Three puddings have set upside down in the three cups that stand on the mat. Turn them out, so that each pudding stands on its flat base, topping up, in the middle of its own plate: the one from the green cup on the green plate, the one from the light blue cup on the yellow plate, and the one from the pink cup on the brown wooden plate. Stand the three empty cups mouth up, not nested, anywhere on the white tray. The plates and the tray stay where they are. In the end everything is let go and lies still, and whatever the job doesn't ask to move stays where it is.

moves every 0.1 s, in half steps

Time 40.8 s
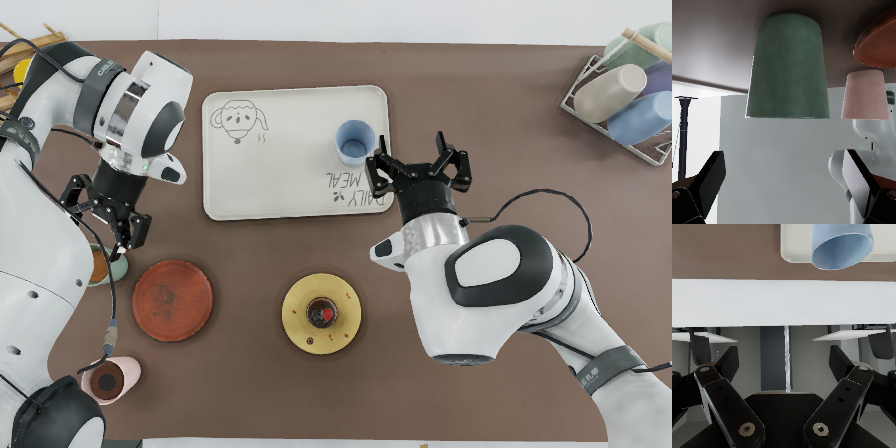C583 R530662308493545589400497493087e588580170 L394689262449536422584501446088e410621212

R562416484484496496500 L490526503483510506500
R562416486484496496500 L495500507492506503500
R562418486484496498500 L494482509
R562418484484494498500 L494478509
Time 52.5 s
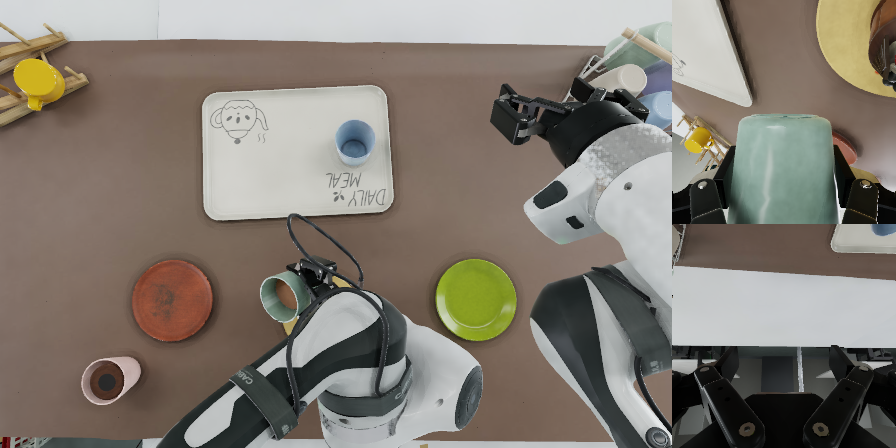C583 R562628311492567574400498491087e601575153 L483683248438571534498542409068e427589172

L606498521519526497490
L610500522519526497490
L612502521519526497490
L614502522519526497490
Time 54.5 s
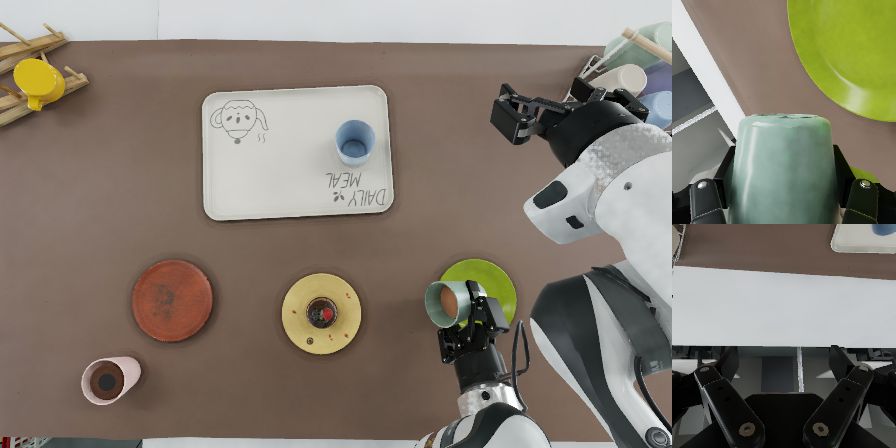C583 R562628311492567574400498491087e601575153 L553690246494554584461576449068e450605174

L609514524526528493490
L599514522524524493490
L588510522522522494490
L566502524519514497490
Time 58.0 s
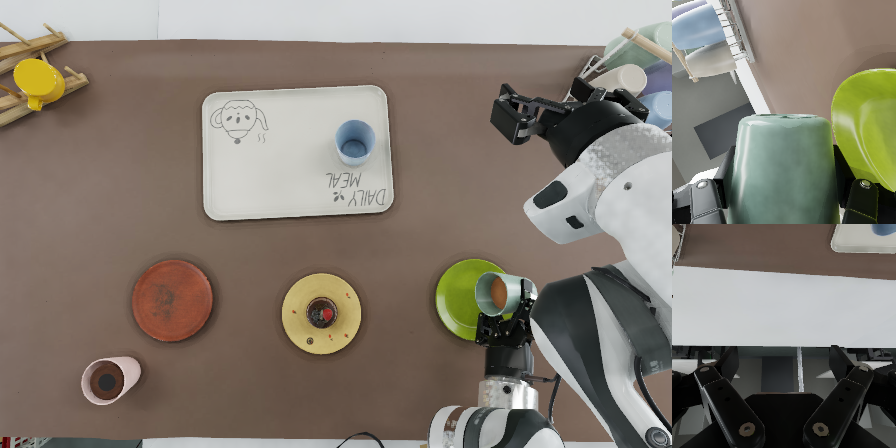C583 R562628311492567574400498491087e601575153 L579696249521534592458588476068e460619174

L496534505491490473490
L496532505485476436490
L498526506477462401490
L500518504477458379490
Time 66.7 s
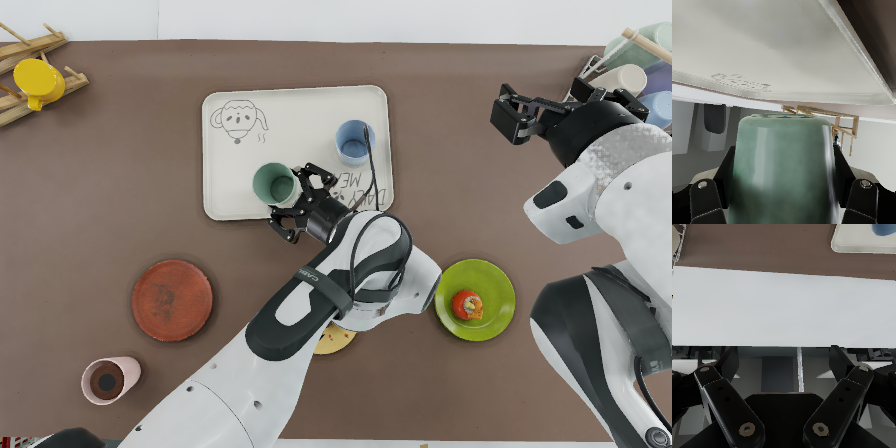C583 R562628311492567573400498491087e601575153 L469697296424537554446511416068e443612190

L459534538486474520490
L472534532489480517490
L481534525492484514490
L487530521493488512490
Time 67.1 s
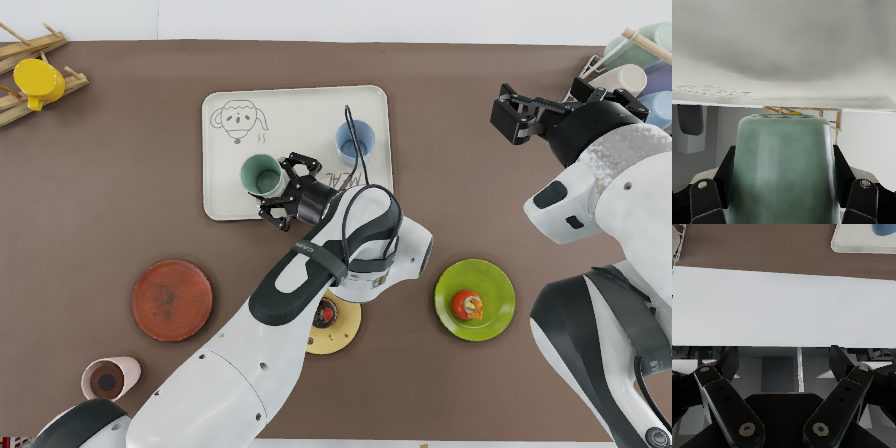C583 R562628311492567573400498491087e601575153 L463702300417534544454504411068e445621194

L491526518494490510490
L494518515494492509490
L500518511495494507490
L503518508495496507490
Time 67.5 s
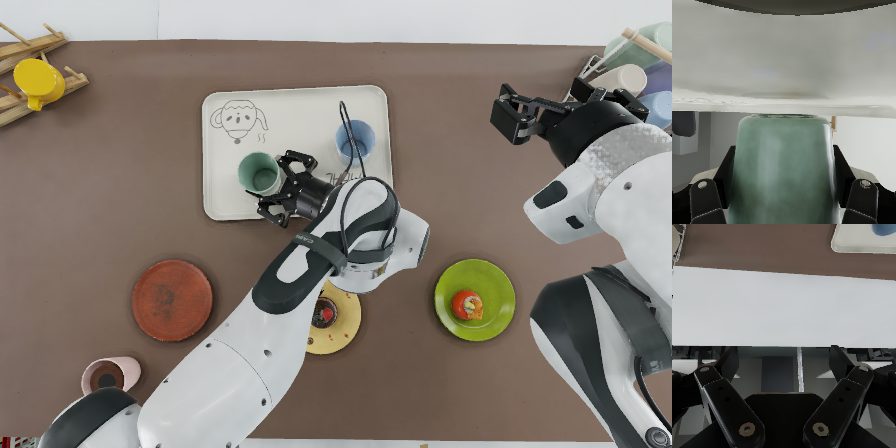C583 R562628311492567573400498491087e601575153 L461704301415533541457502410068e446625196

L506518507495498507490
L504516506495498507490
L504514506497498507490
L506510507498498506490
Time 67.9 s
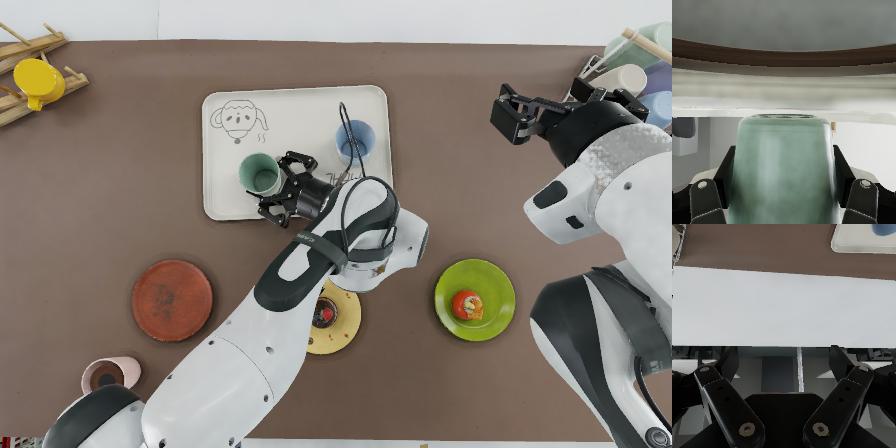C583 R562628311492567573400498491087e601575153 L461706301415533541457502410068e447626197

L506508507498498506490
L506506507498498506490
L504506506498498506490
L507506505498498506520
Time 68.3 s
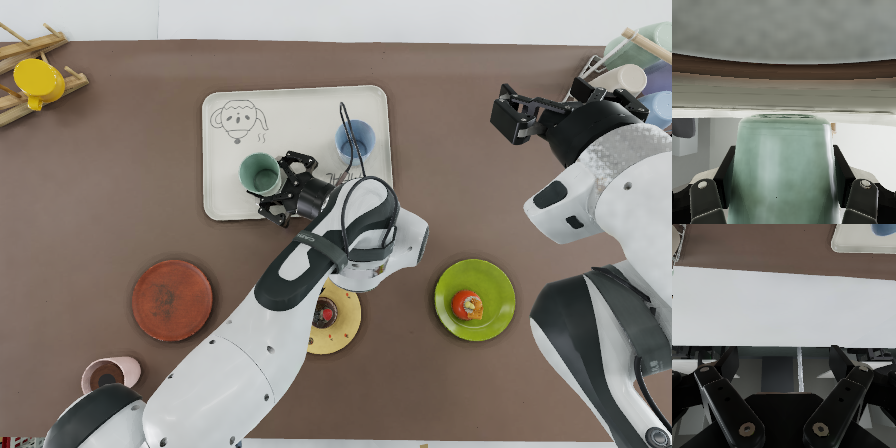C583 R562628311492567573400498491087e601575153 L461706301415533541457502410068e447627197

L510506502498498506520
L511504504498498506520
L512500503499500504513
L512498503
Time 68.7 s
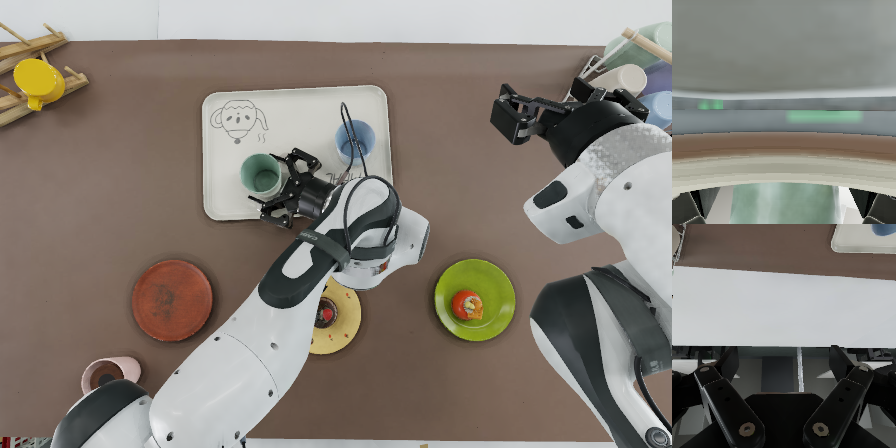C583 R562628311492567573400498491087e601575153 L461708301414532540458500409088e447629197

L510494502
L508492501
L506494500
L506496500
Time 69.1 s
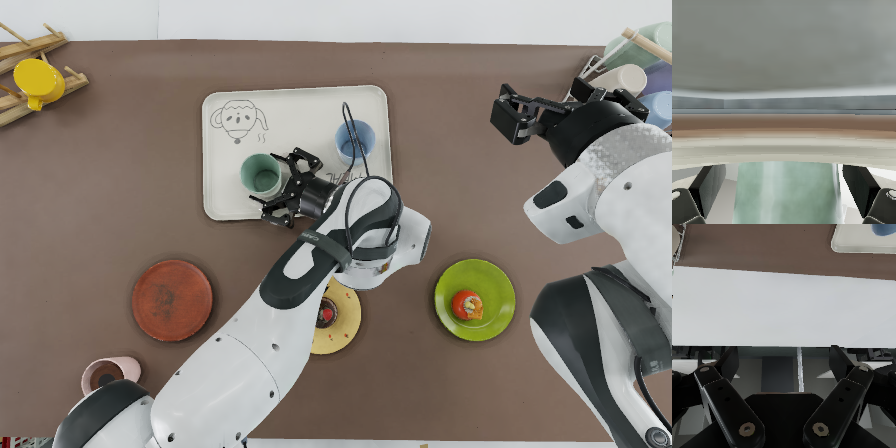C583 R562628311492567573400498491087e601575153 L462707301414532540458500409088e448629197

L504498501
hold
hold
hold
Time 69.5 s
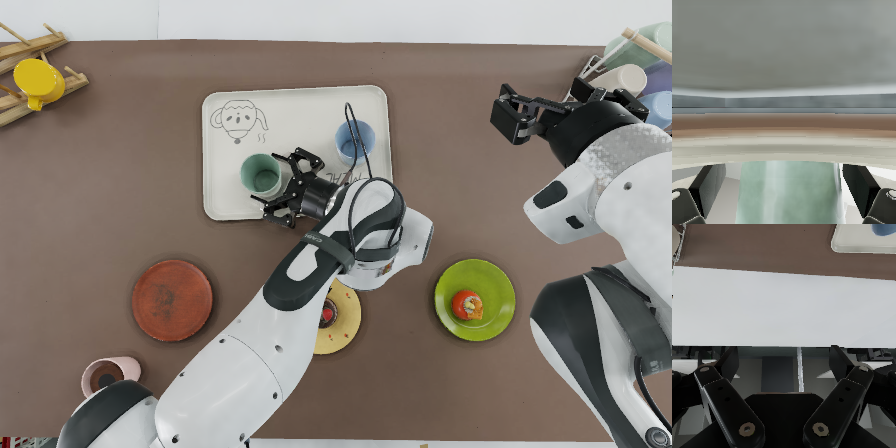C583 R562628311492567573400498491087e601575153 L462707301414532540458500409088e448630197

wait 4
L506496496
L511494494
L524490488
L533486483
L547478478
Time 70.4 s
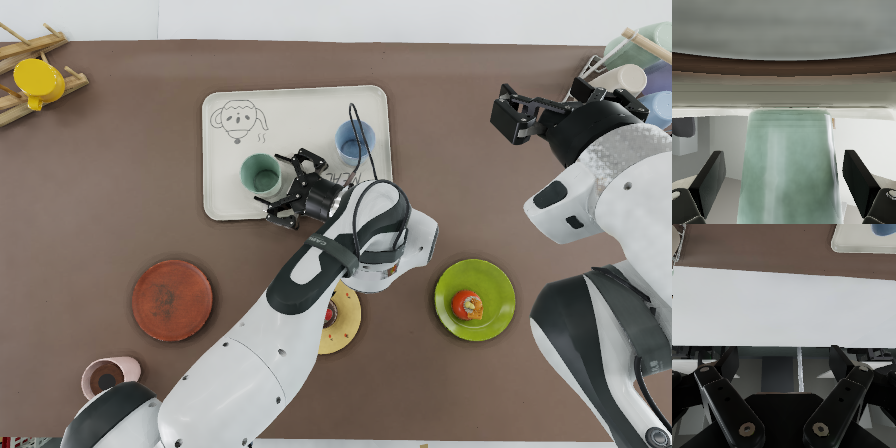C583 R562628311492567573400498491087e601575153 L465705300414532540458500409088e450630196

L556472473
L560462468
L559454465
L532446457500496500500
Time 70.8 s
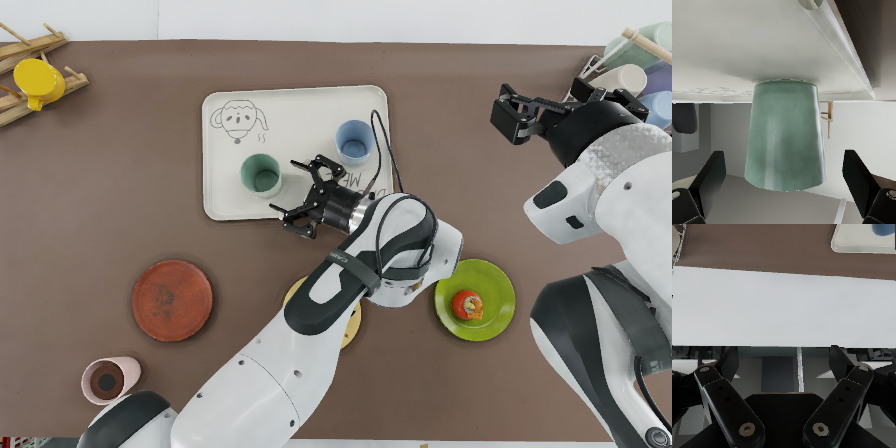C583 R562628311492567573400498491087e601575153 L472700296414531540458500409088e452630193

L503442449500494500500
L478440442499492497500
L462436433499492497500
L449436424499492497500
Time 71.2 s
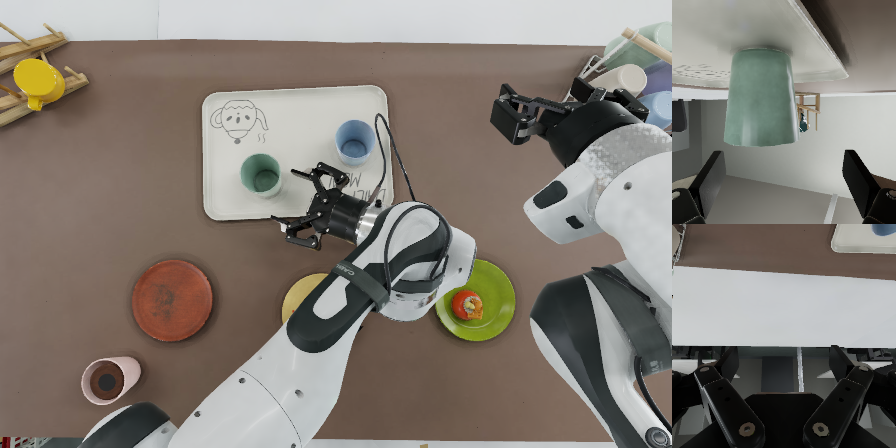C583 R562628311492567573400498491087e601575153 L474693289412530536462499408088e453627191

L443440415501494498500
L437448408503494497500
L434456405503494497500
L429464403505494498500
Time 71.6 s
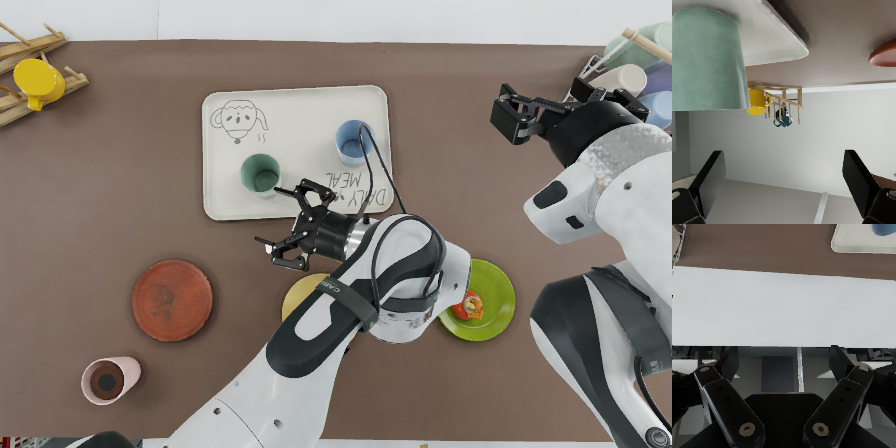C583 R562628311492567573400498491087e601575153 L467684278410531531467497406088e448613186

L426468404505496498500
L424474403505496498500
L423478403505496498500
L421482402505496498500
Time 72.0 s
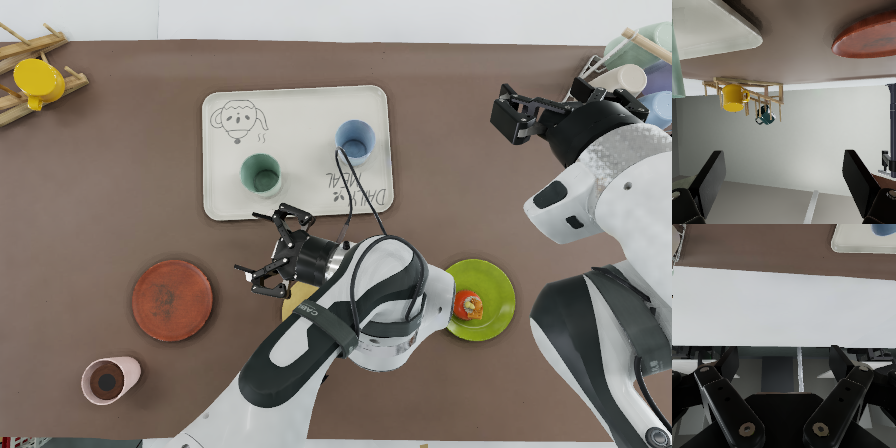C583 R562628311492567573400498491087e601575153 L459681266409531527471496404088e442603181

L420484404505496498500
L420488404506496496500
L419492405508496497500
L421496406508496497500
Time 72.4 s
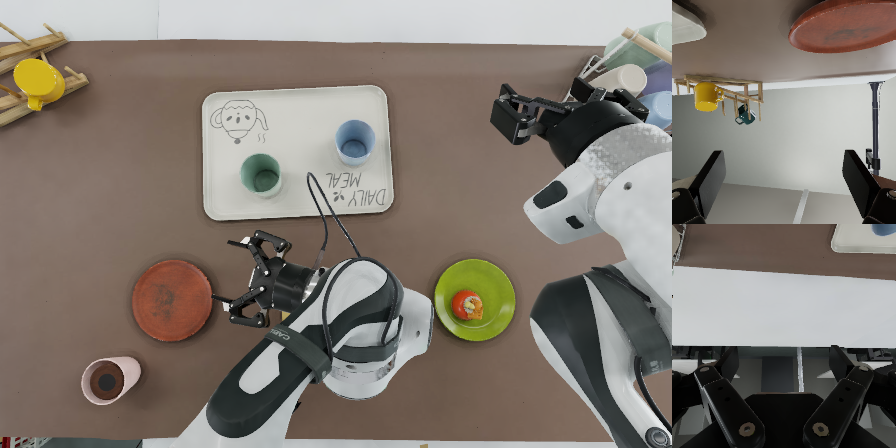C583 R562628311492567573400498491087e601575153 L451680255407530523475496403088e437596176

L420498408508496497500
L421502411508498497500
L421506411509498495500
L421510413509498495500
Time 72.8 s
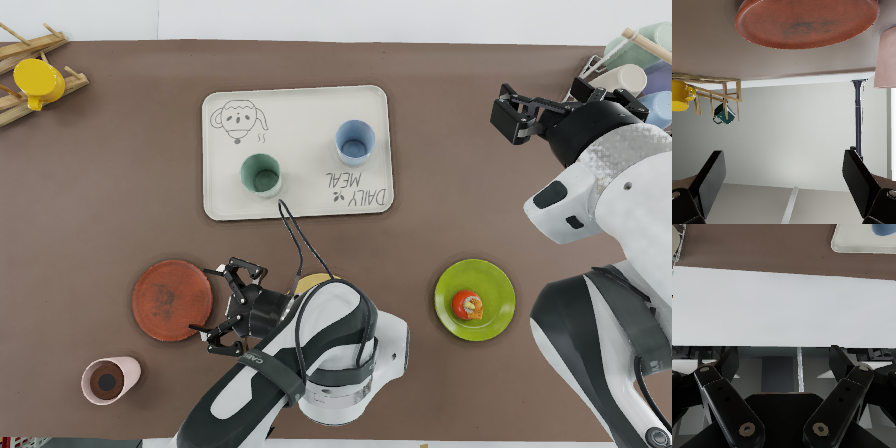C583 R562628311492567573400498491087e601575153 L441680243406529518480495402088e432591171

L421512413507498492500
L420514414507498492500
L420516414509498493500
L419516416509498493500
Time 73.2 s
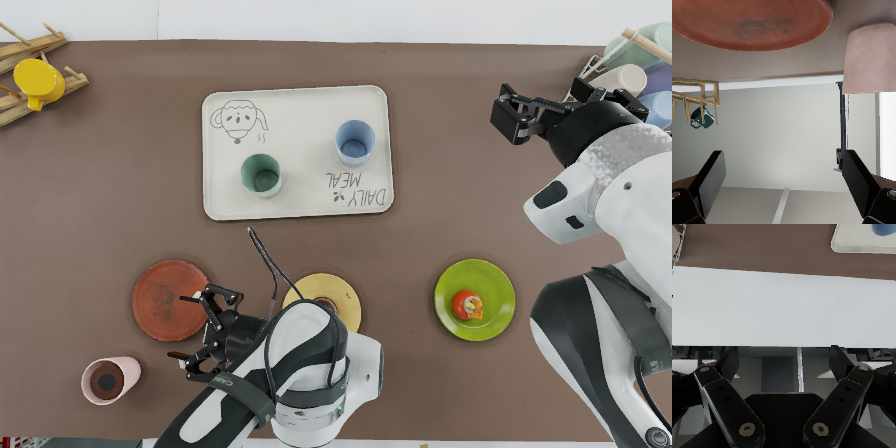C583 R562628311492567573400498491087e601575153 L431683231405528514484495401088e426586166

L419518416509498493500
L419520416509498493500
L419522416509498493500
L438516439509500493500
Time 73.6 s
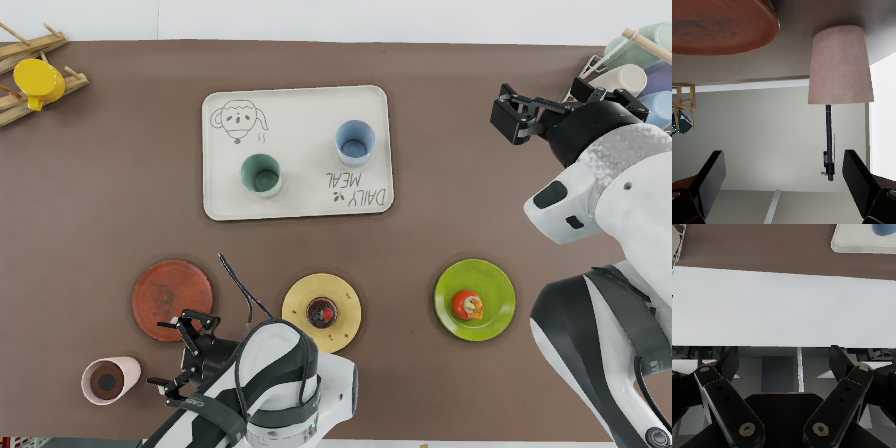C583 R562628311492567573400498491087e601575153 L422686220405528510488495401088e421582162

L443514443509500493500
L448512447511498494500
L448514447511498494500
L458510460511500494500
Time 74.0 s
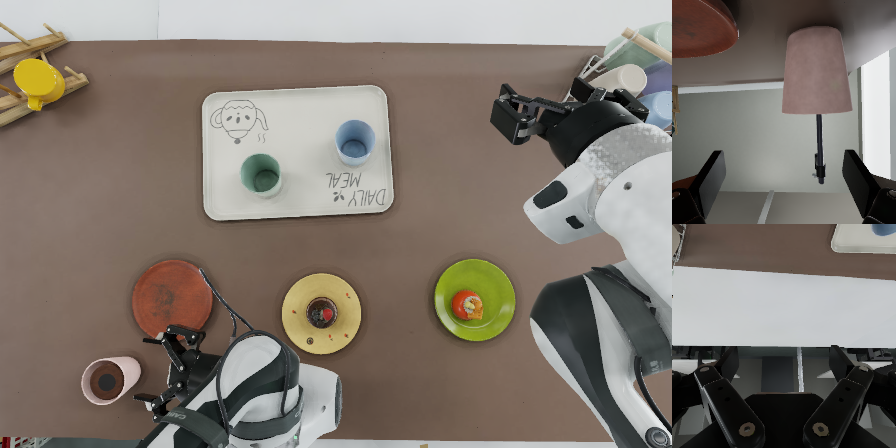C583 R562628311492567573400498491087e601575153 L417687214404528508491495401088e419581159

L460510465509502493500
L463508468509502493500
L465508469509502493500
L467508470511502494500
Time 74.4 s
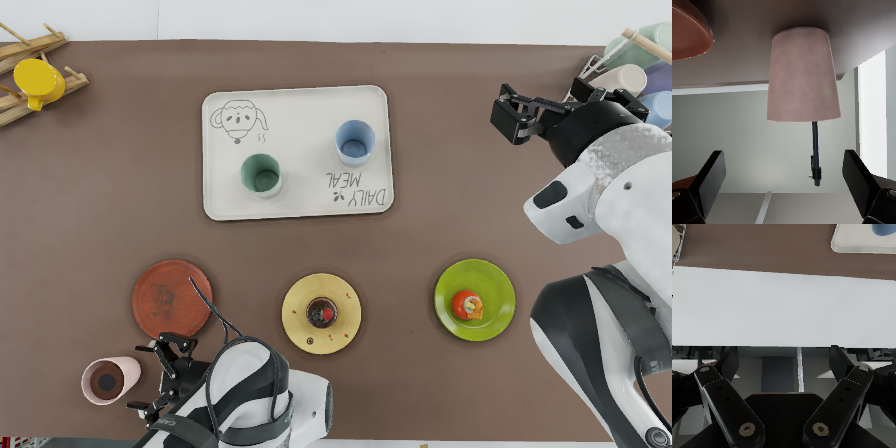C583 R562628311492567573400498491087e601575153 L413689210404528506492495400088e417580157

L468506472511502494500
L470506473511502494500
L470506473509502493500
L470506473509502493500
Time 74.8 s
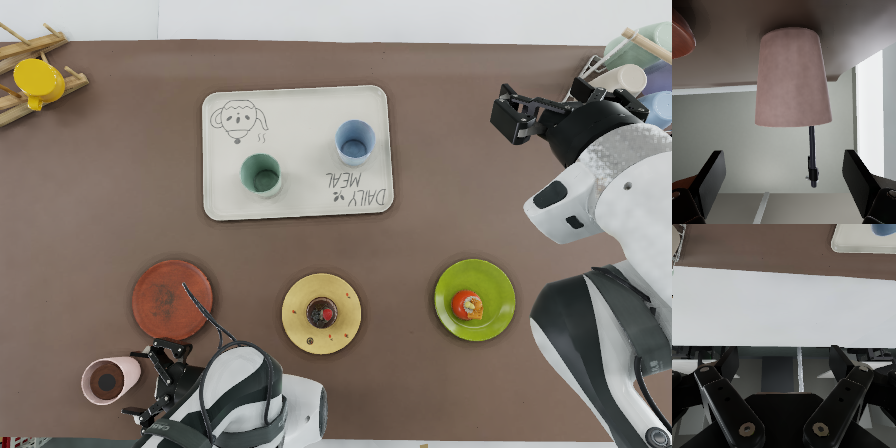C583 R562628311492567573400498491087e601575153 L411689208404528505493495400088e416580156

L474504479511502494500
L477504482511502494500
L482502486511502494500
L483504489511504494500
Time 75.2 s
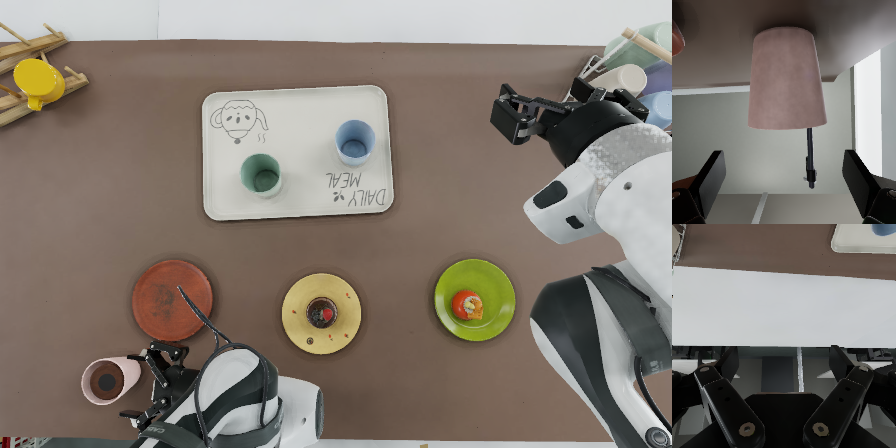C583 R562628311492567573400498491087e601575153 L410690207404528505494495400088e415579156

L483502489511504494500
L485502490510504496500
L485500490508504497500
L485498494505504498500
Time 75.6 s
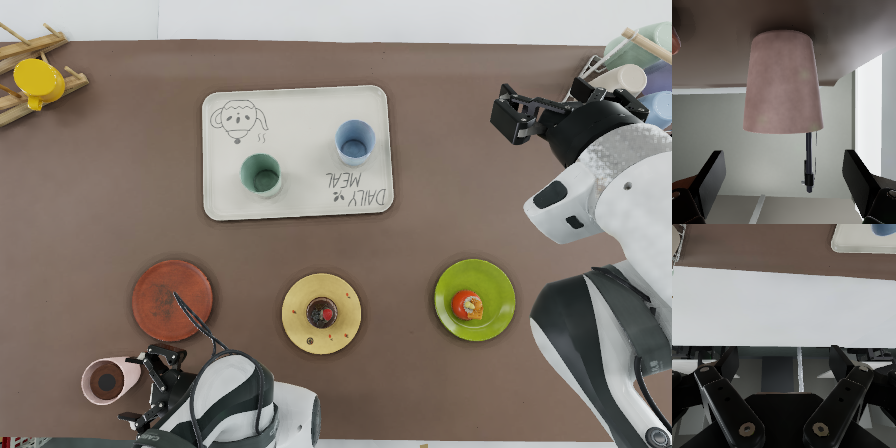C583 R562628311492567573400498491087e601575153 L409690205405530506493498400088e414579154

L490498498
L495498502
L500498506
L502500507
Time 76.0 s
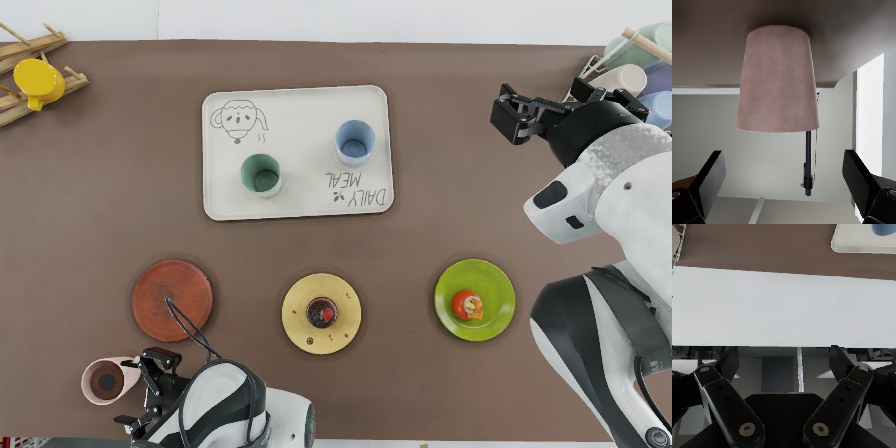C583 R562628311492567573400498491087e601575153 L408690205405531507492500400088e412578152

L503502508
L503502508
L502502505
L502502505
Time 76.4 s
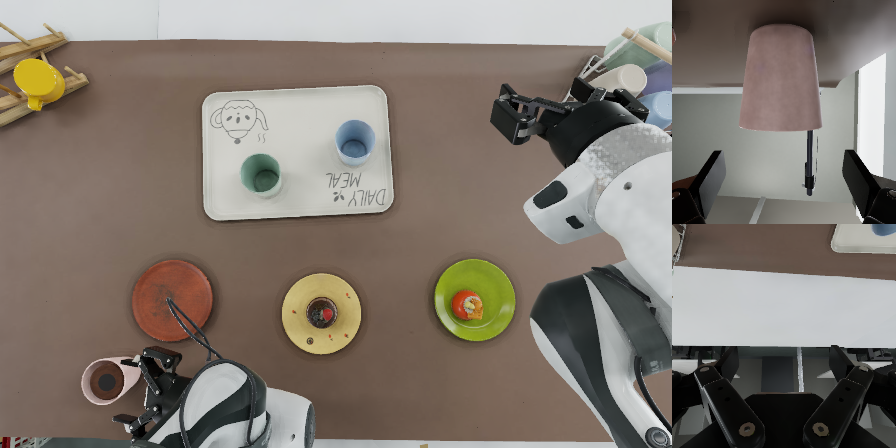C583 R562628311492567573400498491087e601575153 L408690205405531508492500400088e412578152

L503502503
L503502503
L504504501
L504504501
L504502501
L504502501
